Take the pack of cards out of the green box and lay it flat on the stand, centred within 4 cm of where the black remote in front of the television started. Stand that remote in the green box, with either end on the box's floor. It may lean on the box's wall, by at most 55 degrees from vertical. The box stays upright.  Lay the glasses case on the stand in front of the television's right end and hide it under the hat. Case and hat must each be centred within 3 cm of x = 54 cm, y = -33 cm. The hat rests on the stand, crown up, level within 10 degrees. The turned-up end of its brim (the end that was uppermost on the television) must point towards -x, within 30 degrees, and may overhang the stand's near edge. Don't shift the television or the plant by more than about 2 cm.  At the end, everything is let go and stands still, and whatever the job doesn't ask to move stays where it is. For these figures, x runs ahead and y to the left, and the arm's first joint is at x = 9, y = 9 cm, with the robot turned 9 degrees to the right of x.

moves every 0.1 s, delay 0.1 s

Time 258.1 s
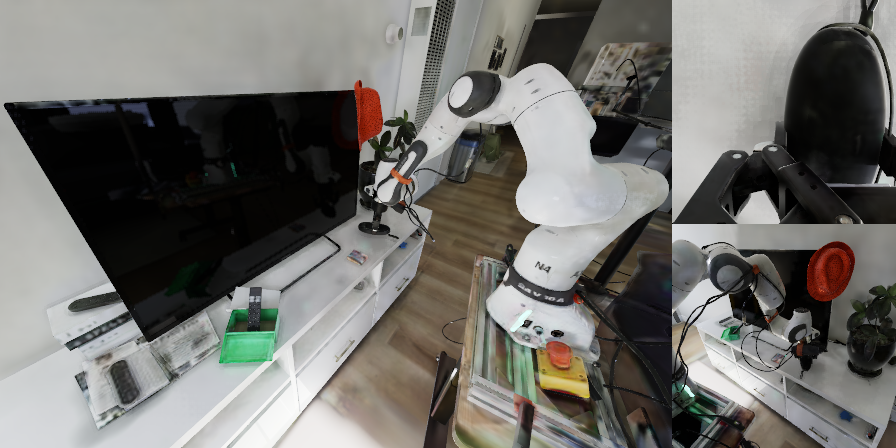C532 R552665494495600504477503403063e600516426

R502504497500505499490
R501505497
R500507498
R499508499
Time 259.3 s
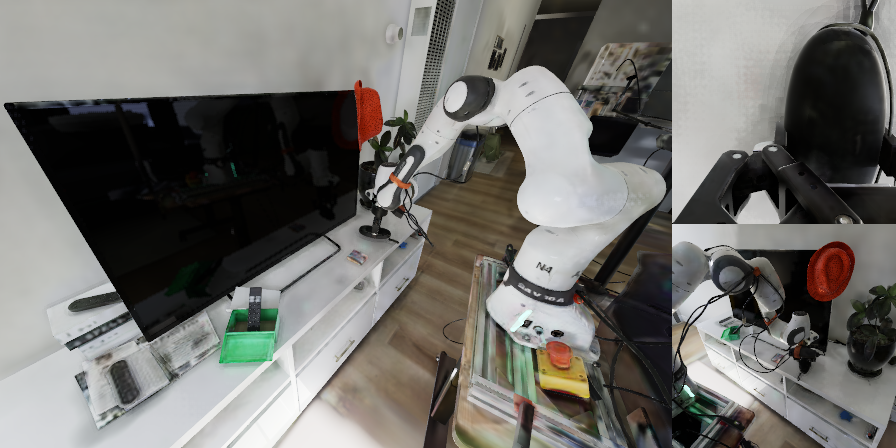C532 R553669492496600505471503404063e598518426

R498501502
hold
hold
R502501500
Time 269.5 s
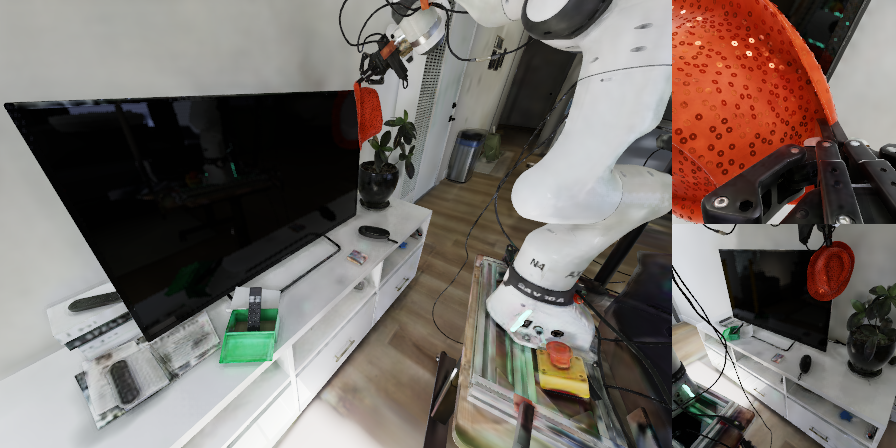C532 R521515524430564532433426500004e609477393

R512495499502499500500
R526490498503497499500
R529489497503497500497
R538485492502496499497
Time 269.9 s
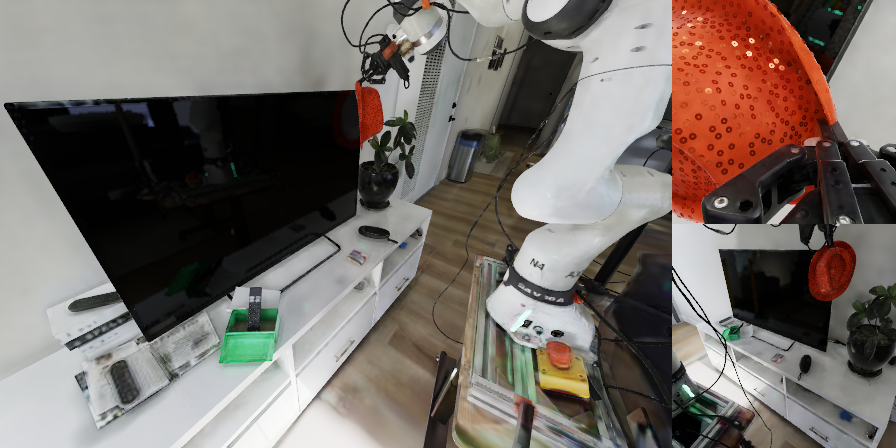C532 R523514526430563533433426498003e610477392

R542484485502494499497
R535486483501495499497
R536492475504491498497
R536499467507488497497
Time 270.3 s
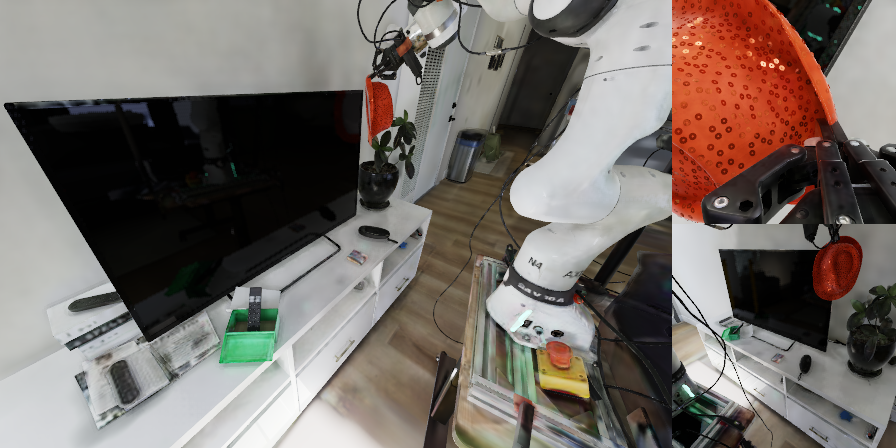C532 R533510527428562532433426492003e612476390

R537508457510484497497
R539513451511482496497
R531511456509486496497
R530512454510485496497
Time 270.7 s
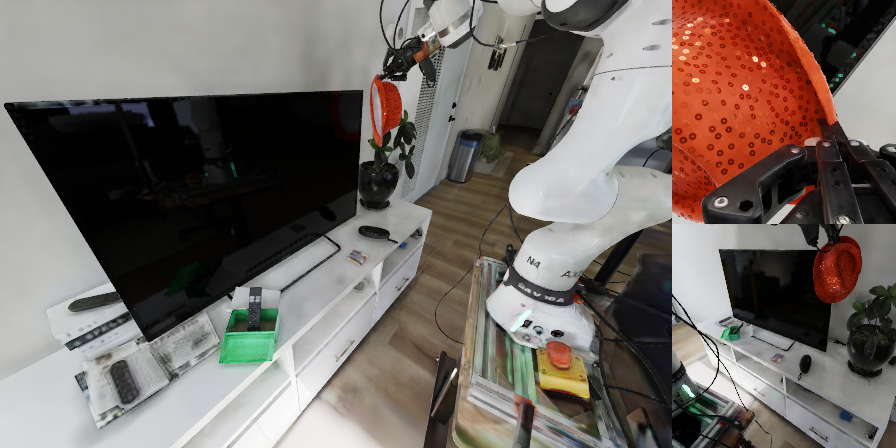C532 R542511520425560527434430473003e614473384

R530512452511484497497
R525510458508487498497
R529510457510486498497
R530511454511484497497
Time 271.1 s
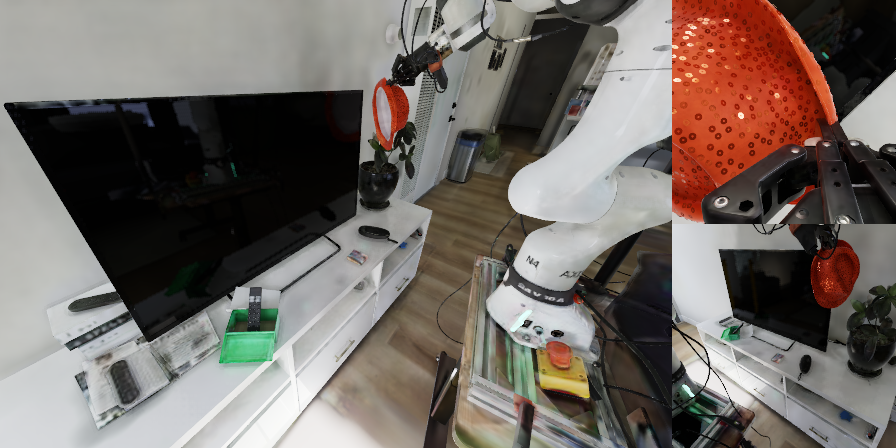C532 R549516511423560522438436454003e615470377

R525508460509487498497
R527510458510486498497
R528512456512483498497
R523509463509487499497
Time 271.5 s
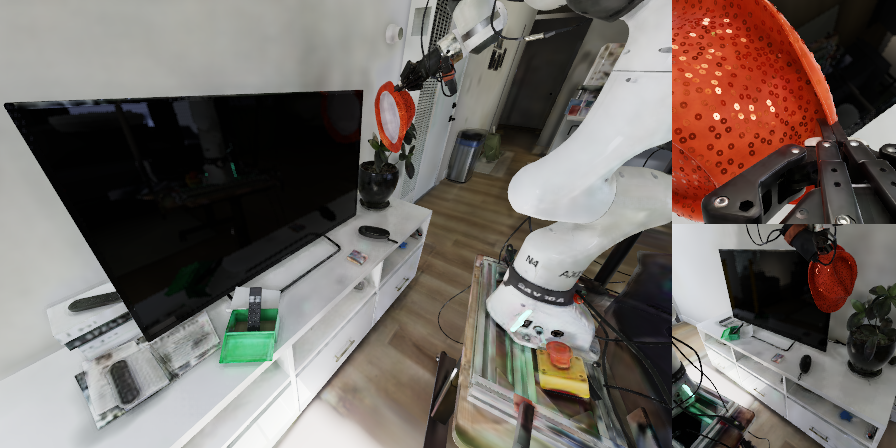C532 R556520503422561516444445438003e615469372

R524512463511486499497
R525515462512483499497
R526521461514480499497
R528526463515479499497
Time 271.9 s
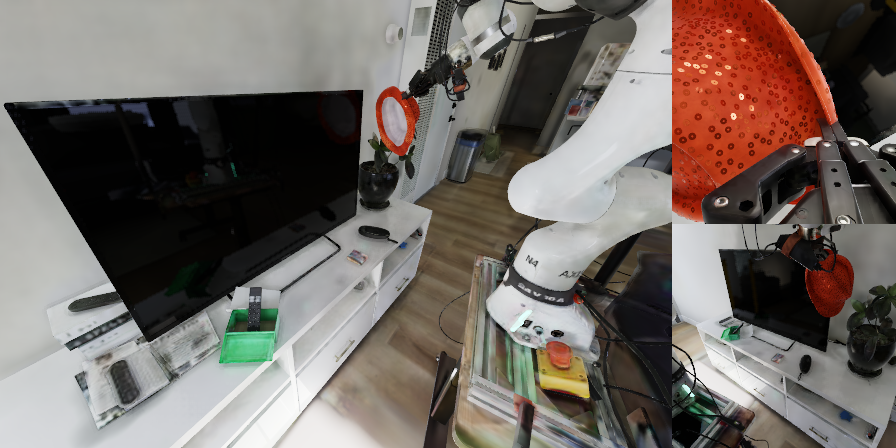C532 R561525497422561511453453425003e616468369

R527530466516479499497
R525534469516478499497
R522537473516478498497
R520540477515478498497
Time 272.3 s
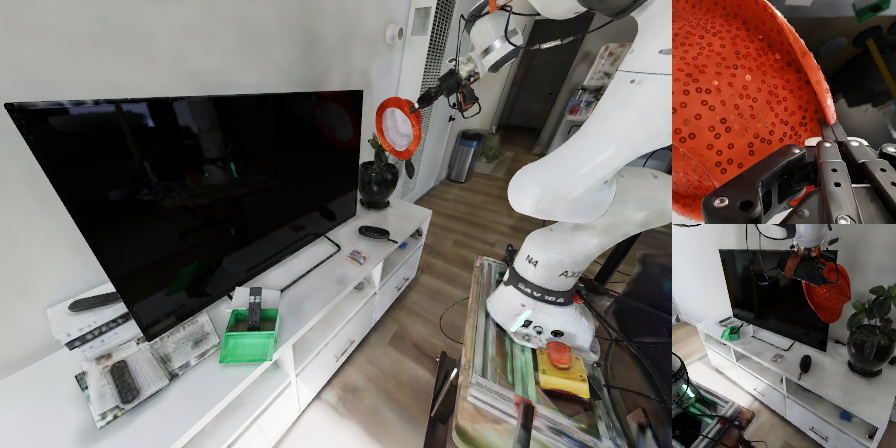C532 R569537489422562503473470409003e617468369

R515530482511484499497
R514531485511484499497
R515533486512483498497
R513527488509485498497
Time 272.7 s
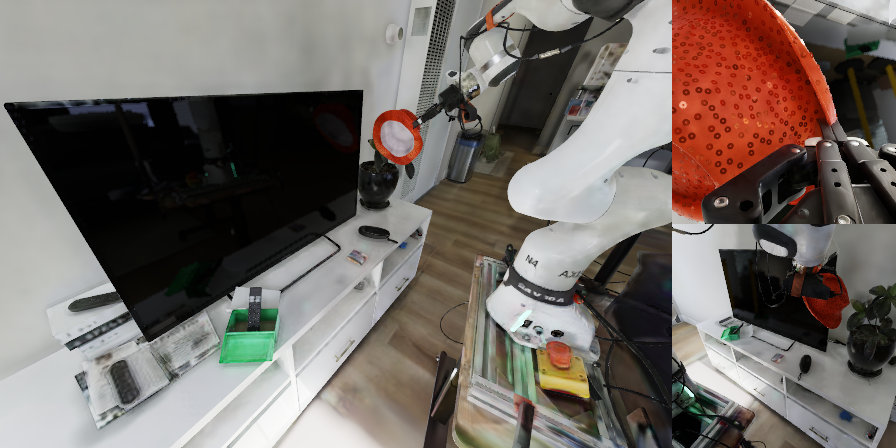C532 R572547487423563498487481403003e618469372

R513531488510484498497
R514534489511483498497
R512528490510486499497
R513532490510485499497
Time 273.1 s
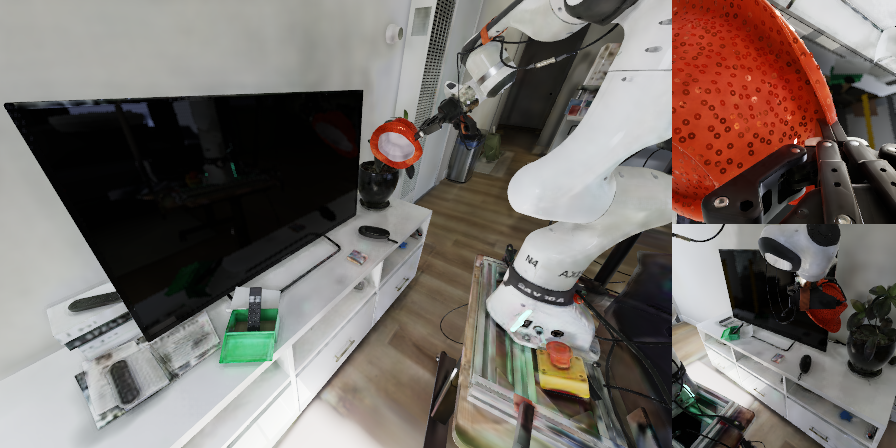C532 R575557486425566493502492400003e619470377

R514536490512484498497
R512529491510486498497
R513533492511486498497
R514536493513484497497
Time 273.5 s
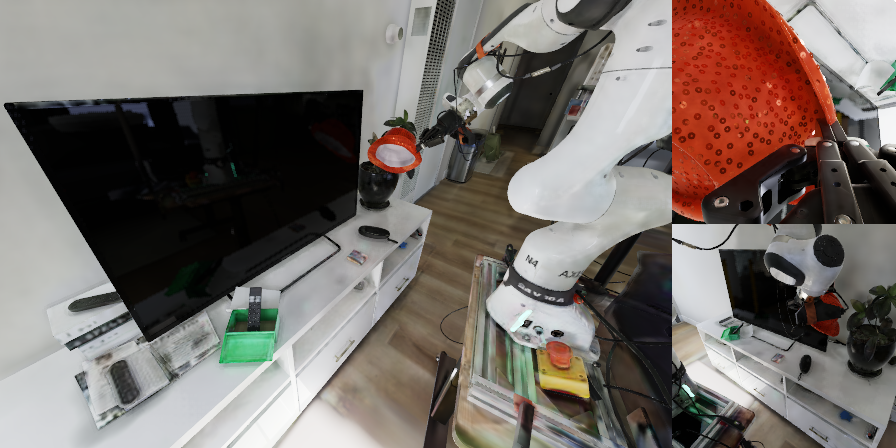C532 R578568484427568488520504402003e621472382

R512530493511487498497
R512533493512486497497
R513537492513484497497
R511530492511487497497
